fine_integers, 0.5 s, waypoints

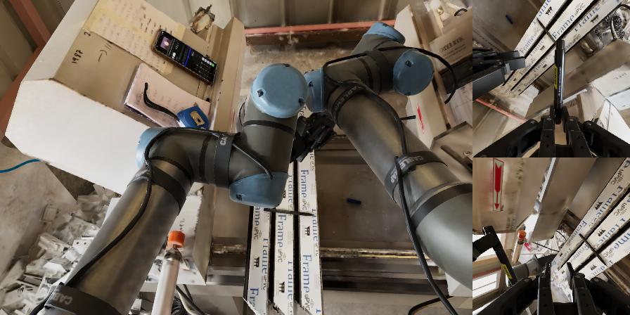R 555 10 369, -44 59 -68, 42 -53 -74, 28. L 532 115 445, 42 27 -87, -68 72 -10, 15. Camera 3 9 1060, 61 16 -78, 9 -99 -13
55522,1015,36901,-22098,-7513,3124,2790,53159,11547,44544,-9993,24261,1323,1502

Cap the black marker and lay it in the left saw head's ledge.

54963,907,33991,-24730,-181,4406,2766,56136,12902,49108,-3597,27285,4475,0
